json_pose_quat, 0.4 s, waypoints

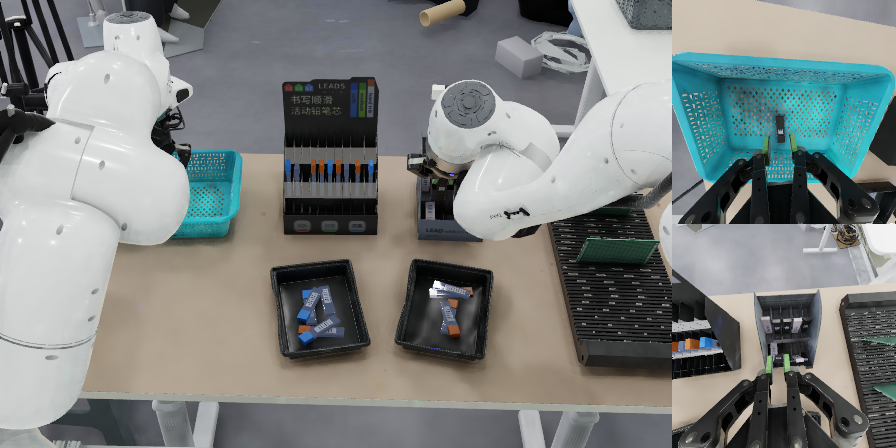R 632 -105 134, 58 -2 -81, -3 -100 0, 15. L 665 408 65, 0 0 -100, 17 -99 0, 30. Camera -405 53 968, 74 2 -68, 3 -100 0
{"right": {"position": [0.632, -0.105, 0.134], "rotation": [0.006, 0.952, -0.016, 0.306], "gripper": 0.015}, "left": {"position": [0.665, 0.408, 0.065], "rotation": [0.002, -0.996, -0.086, -0.001], "gripper": 0.030}}

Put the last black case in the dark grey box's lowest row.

{"right": {"position": [0.632, -0.104, 0.105], "rotation": [0.006, 0.952, -0.016, 0.307], "gripper": 0.000}, "left": {"position": [0.666, 0.408, 0.026], "rotation": [0.001, -0.996, -0.085, -0.001]}}
